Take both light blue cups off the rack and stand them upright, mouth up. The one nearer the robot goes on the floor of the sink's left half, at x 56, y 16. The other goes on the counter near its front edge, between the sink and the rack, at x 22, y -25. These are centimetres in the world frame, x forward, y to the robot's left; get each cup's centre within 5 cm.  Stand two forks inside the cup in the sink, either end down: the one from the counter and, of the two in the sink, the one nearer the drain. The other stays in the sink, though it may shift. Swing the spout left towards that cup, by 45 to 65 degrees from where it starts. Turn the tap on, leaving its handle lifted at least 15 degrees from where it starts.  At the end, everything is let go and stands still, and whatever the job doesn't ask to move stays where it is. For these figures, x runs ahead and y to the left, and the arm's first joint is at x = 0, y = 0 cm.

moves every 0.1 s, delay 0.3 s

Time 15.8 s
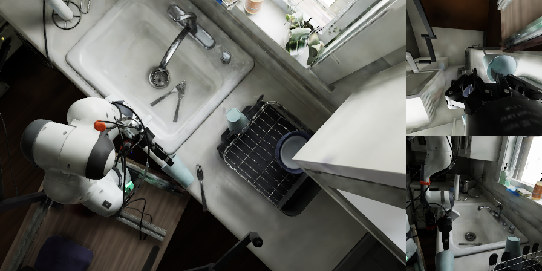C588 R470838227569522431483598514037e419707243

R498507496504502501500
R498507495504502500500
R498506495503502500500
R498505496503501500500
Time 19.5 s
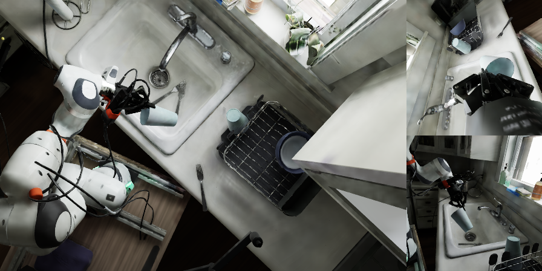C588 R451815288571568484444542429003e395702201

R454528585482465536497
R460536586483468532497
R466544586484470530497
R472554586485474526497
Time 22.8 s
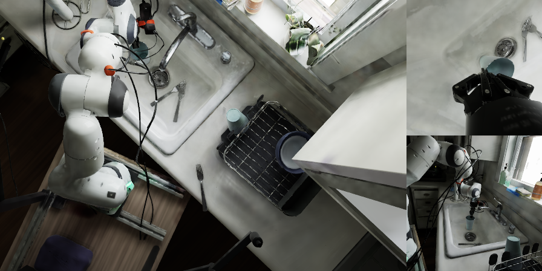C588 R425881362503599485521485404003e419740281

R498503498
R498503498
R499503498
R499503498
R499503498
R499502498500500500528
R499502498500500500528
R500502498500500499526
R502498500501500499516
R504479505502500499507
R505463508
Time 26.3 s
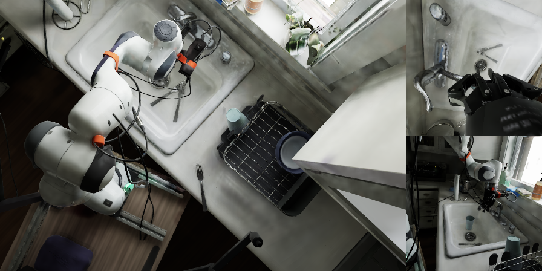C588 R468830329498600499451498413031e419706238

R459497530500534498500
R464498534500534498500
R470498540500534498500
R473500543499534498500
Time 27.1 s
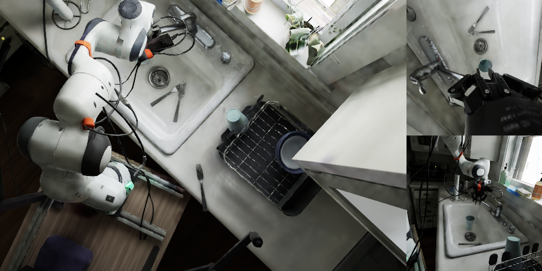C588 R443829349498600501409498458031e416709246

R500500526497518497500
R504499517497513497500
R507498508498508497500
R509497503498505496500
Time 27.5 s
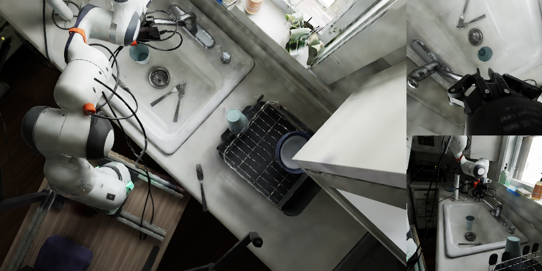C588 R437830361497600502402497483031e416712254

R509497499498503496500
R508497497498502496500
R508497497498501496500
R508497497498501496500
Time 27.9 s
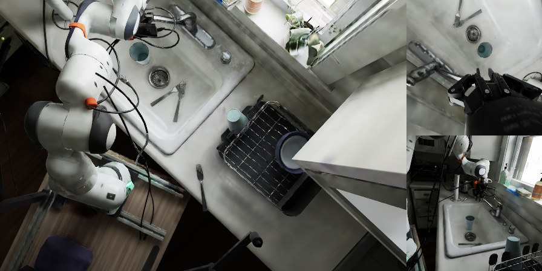C588 R437830364496600502401497488031e417714256

R506497497498501497500
R504498498
R502499498
hold
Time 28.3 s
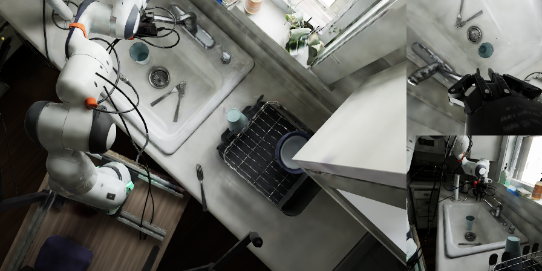C588 R438830363499600500401499489031e417714256

hold
hold
hold
R502504484499504500506
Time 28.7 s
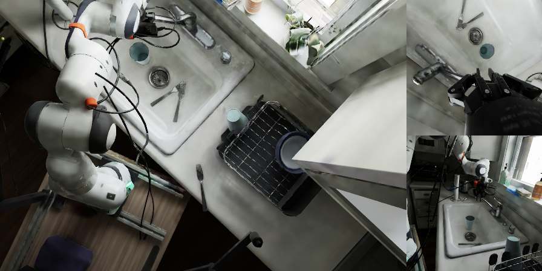C588 R439830363500600500401500489031e417714256

R504508468499508501506
R508519450498518502505
R510527436498526502500
R510535430498534503500
R509541426498538504500
R508548429499539504500
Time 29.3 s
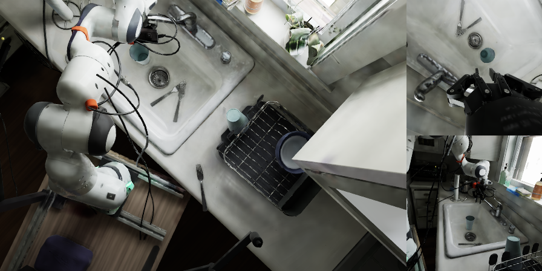C588 R442835354500600495400500503037e417713254

R507552432499538504500
R506556436499535503500
R506559440498533503500
R507562445498531503500
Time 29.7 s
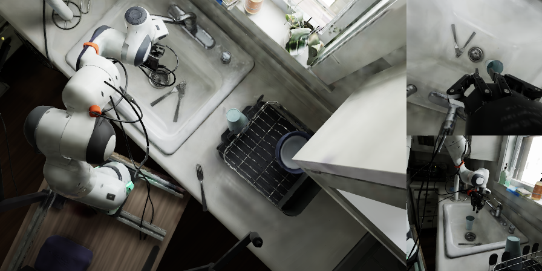C588 R446850334496599491408500539037e418712252

R507565448498530503500
R507567456499527502500
R506567462500524501500
R503564471501520499500
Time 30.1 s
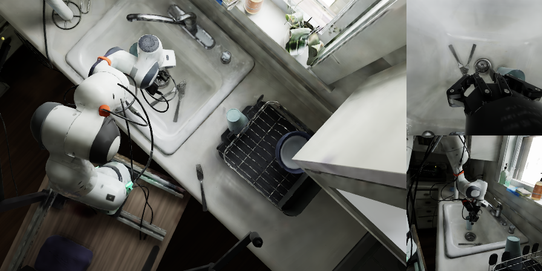C588 R449867316490599488424500565037e422715255

R500561478502516499500
R498549486503512499500
R497537491503510499500
R499521496503507500500
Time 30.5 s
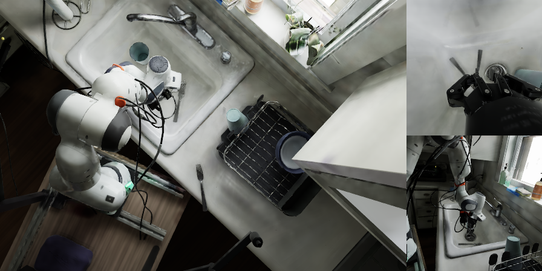C588 R451886305488599488438502579037e427722263

R500509501503505500500
R501502503503504500500
R501499504503504500500
R500499503503503500500
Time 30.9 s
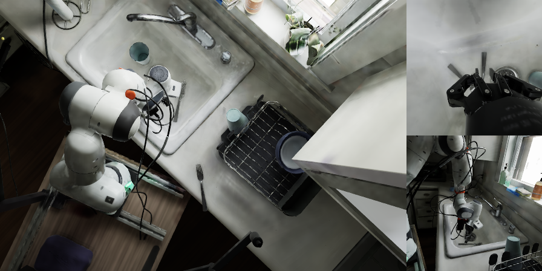C588 R450896302489599489442502582037e431729268

R499499502503503501500
R499499500502502501500
hold
R500500497
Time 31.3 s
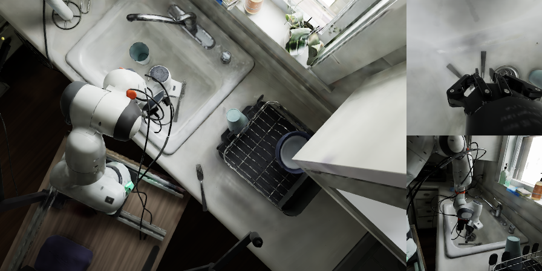C588 R450896303489599491444501583037e431729268

R500500497
R499499498
hold
hold
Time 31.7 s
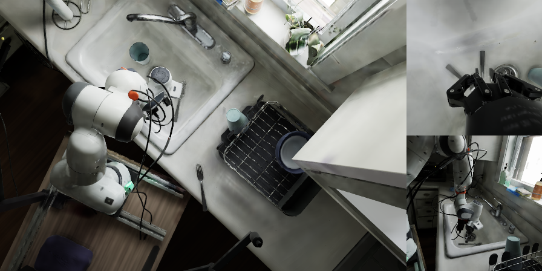C588 R450896303488599492446500584037e432729268

hold
hold
R499510500
R498521501
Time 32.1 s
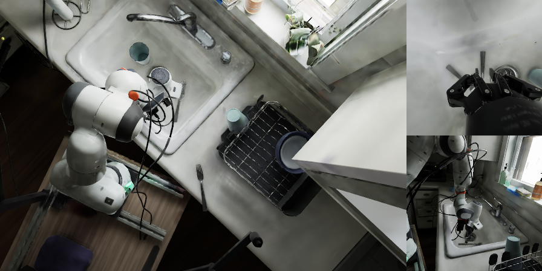C588 R450896303488599492445500583037e433730268

R497528501
R497534501
R499531502
R501526504
R503519505
R503514506
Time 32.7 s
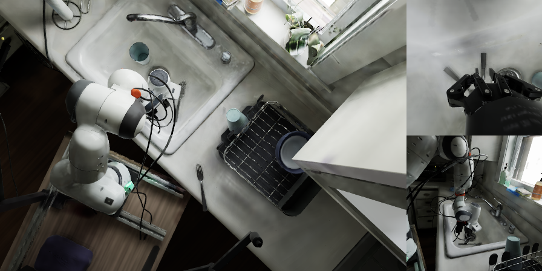C588 R448902302488599492445500583037e434733271

R503510506
R502507505
R502506504
R502506504
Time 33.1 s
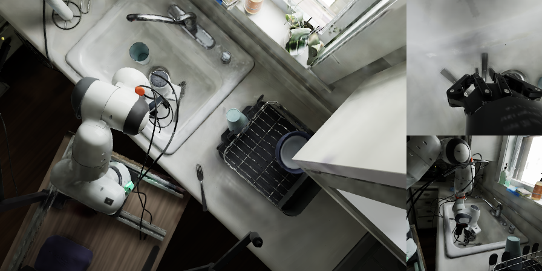C588 R448905302488599492445500583037e435737273

R502505503
R501505502
R500503501
hold
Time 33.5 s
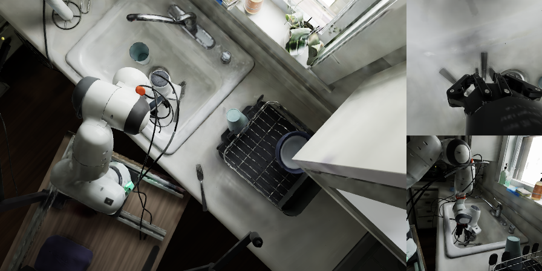C588 R449906303488599492445500583037e436738273

hold
hold
hold
R500499499500500500463
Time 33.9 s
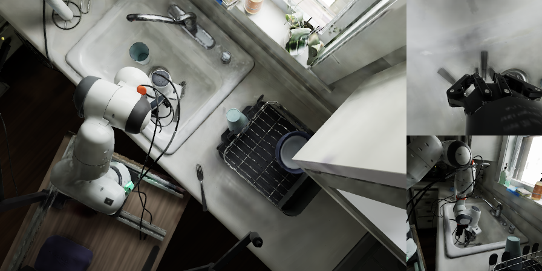C588 R449907303488599492445500583037e436739274

R500498499500500500463
R500499499500500500466
R499496499500500500476
R498496499500500500486
R498496499500500500487
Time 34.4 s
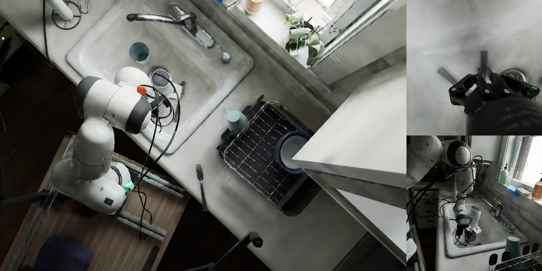C588 R449907303488599492445500583015e436739274

R494490503500500500487
R490483508500500500487
R487473511
R485463513
R485461509
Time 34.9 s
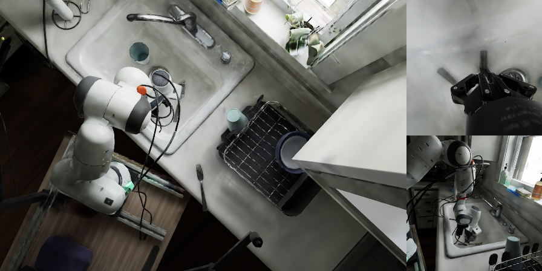C588 R448907304488599493445499583014e436738273

R487463504
R491472497498502499490
R495480492497502499490
R497487490497502499490
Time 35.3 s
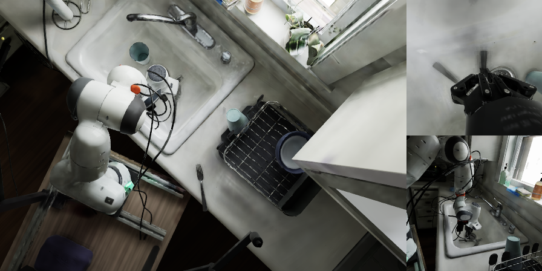C588 R445900310488599494444498582014e432734272

R498490490497502500490
R498491492497502500490
R498491493497502500490
R498491495
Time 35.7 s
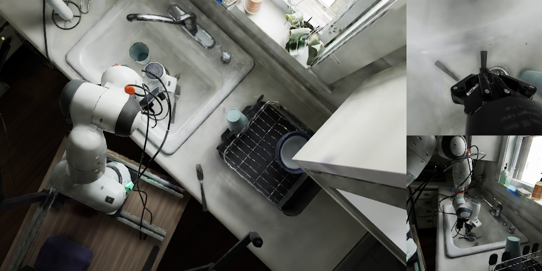C588 R445897310488599494444498583014e430731271

R498492497
R498495498
R500498498
hold
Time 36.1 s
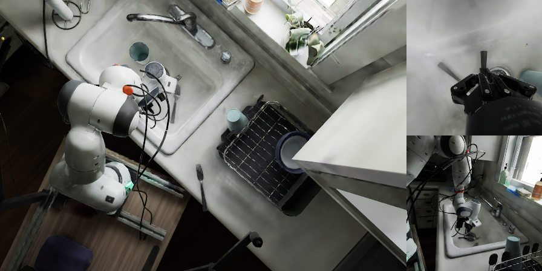C588 R444895309488599492445500584014e429730270

R502502499
R501503500
R501502501
R501502501
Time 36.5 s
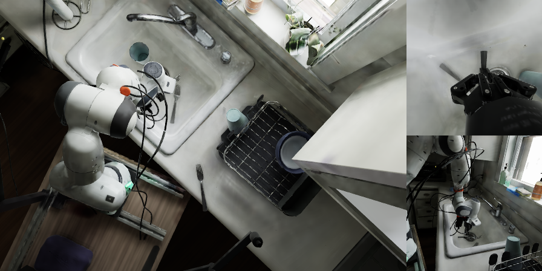C588 R444894308488599492446500584014e428728269

R501502501
R501502501
R501502501
R501502501
R500476506499505505490
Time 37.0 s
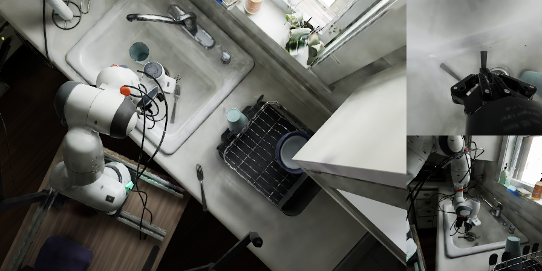C588 R444894308488599492445500584014e428728269

R499449510498511510490
R497426517498517515490
R494410523500521519490
R486412529504527524490
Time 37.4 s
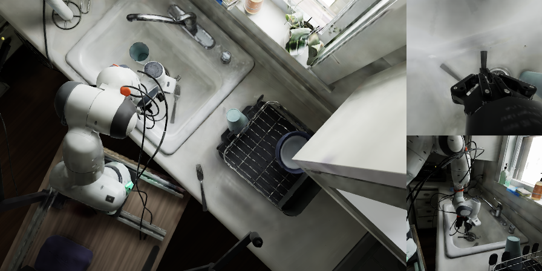C588 R444892308485598490448501585014e428726266

R478420533507531528490
R473432537509535532490
R472441540510537534490
R473447544511538535490
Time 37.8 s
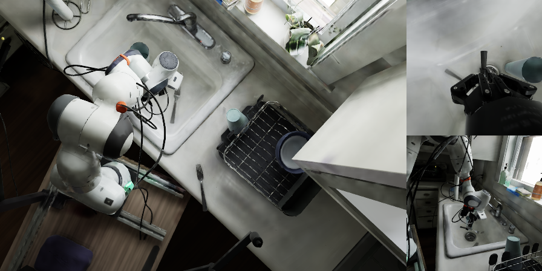C588 R443868315463593496471492595014e428717255

R474449546512538535490
R475454550512538535490
R476457552512538535490
R476463554511538535490
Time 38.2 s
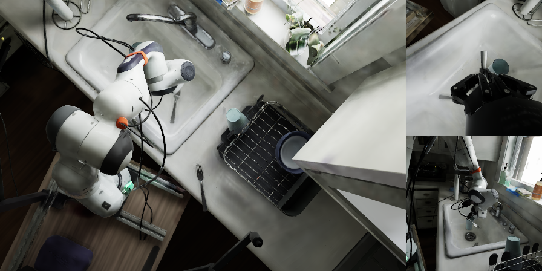C588 R435852325437574523514482597014e430713248

R476470554511537536490
R476481553509533533490
R478490552508530529490
R481503548506523521490
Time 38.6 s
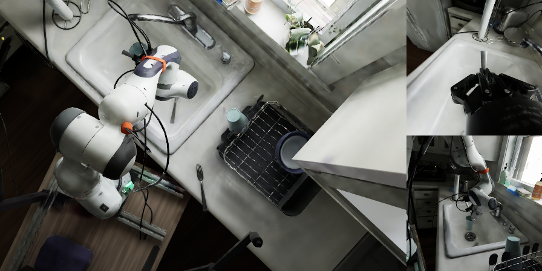C588 R427839340430545555555486582014e432713247

R484512545504517514490
R490524535502511508490
R496531530502508505490
R501542522501505502490
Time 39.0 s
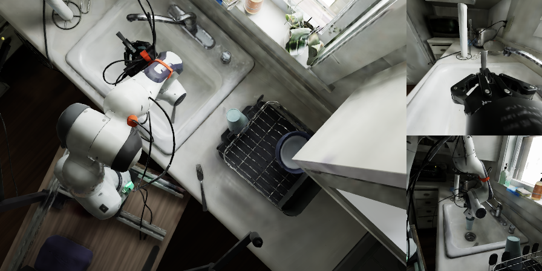C588 R420837353437525573575498566014e435717251

R504551517501504501490
R505558515501504500490
R506562513501504500490
R507559512501504500490
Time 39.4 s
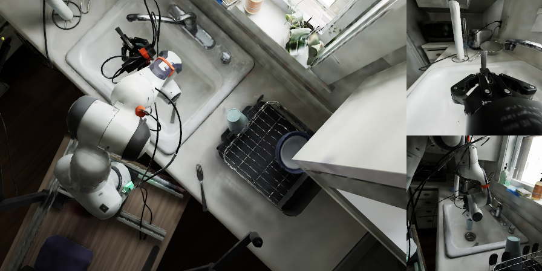C588 R418845358438521576577501563014e440725258

R506554512501504499490
R505542512501503499490
R504532511501503499490
R502522510
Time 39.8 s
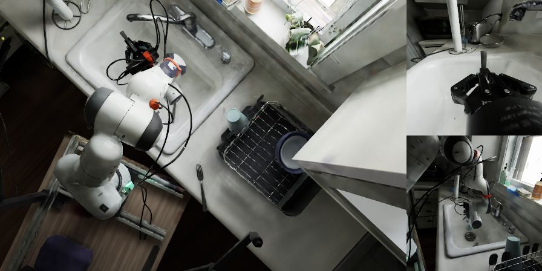C588 R419860359439521576578501563014e447735264

R502516508
R501512507
R501509505
R500508505
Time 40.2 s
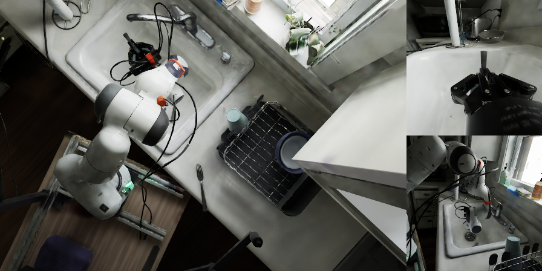C588 R420866361439520577578501562014e449742267

R500507504
R500507504
R500507503
R500507503
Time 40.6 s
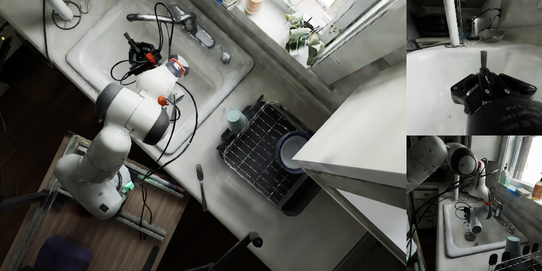C588 R420867361439520577578501562014e450743268

R500505503
R501503502
R501501501
hold
hold
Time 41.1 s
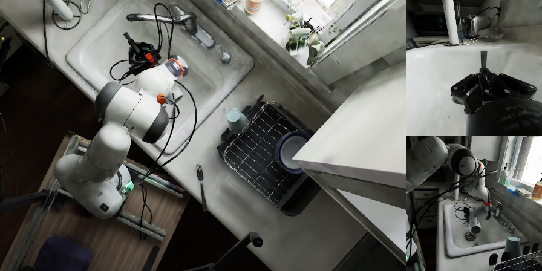C588 R420869362441520578579500561014e449743269

hold
hold
R500499499499500500514
R500499499499500500514
R500499499499500500514
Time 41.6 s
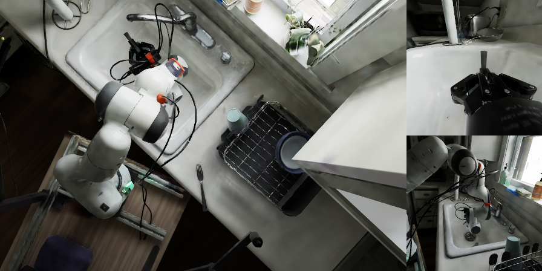C588 R420869362441520578580500560014e449744269

R501499499499500500506
R506495492
R511491485
R515477479
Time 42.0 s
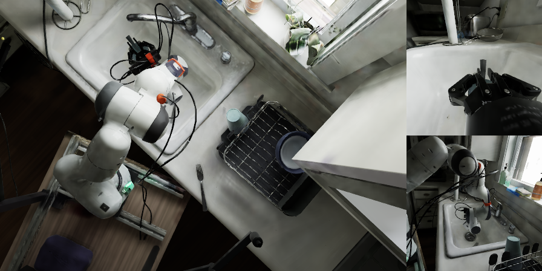C588 R420869362441520578580500560028e449743269

R517463473
R516446463501495499500
R516435454501491497500
R517434439501485494500
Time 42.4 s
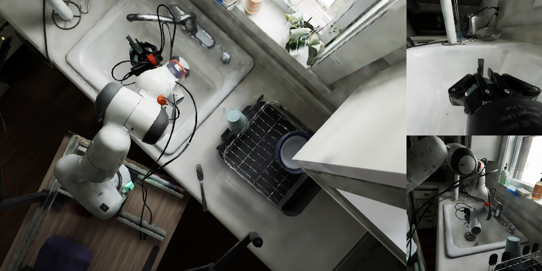C588 R424866360443521579581499559028e449740266

R519437427501481491500
R519442418501478489500
R520446414502477489500
R520451414502476488500
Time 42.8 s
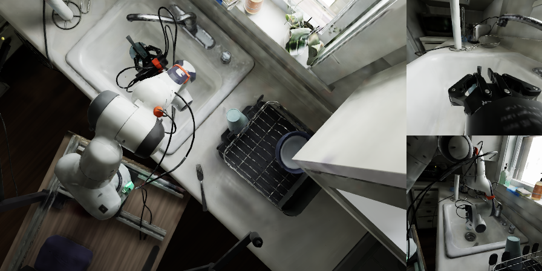C588 R431851348435522573573492567028e446728256

R520455414502475487500
R523463414503471485500
R526470414504467482500
R531478414506463480500
